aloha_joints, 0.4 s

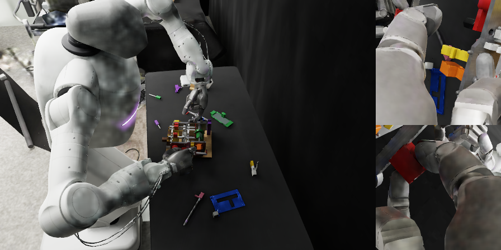R joints 43 -85 9 124 -82 -35 -3, 324 -146 184, 20 77 -60, -97 23 -2, 17, tips -43 -82 195, -41 -106 196, -24 -78 97, -5 -82 91, 16 -87 80. L joints 112 -24 -53 83 -1 29 -6, 356 39 190, -74 -57 -37, 44 1 -90, 47, tips -50 67 199, -48 123 199, -25 77 99, -5 79 94, 14 83 85. Camera 259 -829 1058, 8 68 -73, 99 -12 0
[1.947, -0.411, -0.919, 1.450, -0.018, 0.502, -0.096, 0.50, -0.050, 0.067, 0.199, -0.048, 0.123, 0.199, -0.025, 0.077, 0.099, -0.005, 0.079, 0.094, 0.014, 0.083, 0.085, 0.753, -1.486, 0.163, 2.163, -1.430, -0.608, -0.047, 0.18, -0.043, -0.082, 0.195, -0.041, -0.106, 0.196, -0.024, -0.078, 0.097, -0.005, -0.082, 0.091, 0.016, -0.087, 0.080]

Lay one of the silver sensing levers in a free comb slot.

[1.947, -0.411, -0.919, 1.450, -0.018, 0.502, -0.096, 0.53, -0.050, 0.067, 0.199, -0.048, 0.123, 0.199, -0.025, 0.077, 0.099, -0.005, 0.079, 0.094, 0.014, 0.083, 0.085, 0.756, -1.448, 0.160, 2.200, -1.487, -0.587, -0.124, 0.00, -0.043, -0.082, 0.195, -0.041, -0.106, 0.196, -0.024, -0.078, 0.097, -0.005, -0.082, 0.091, 0.016, -0.087, 0.080]
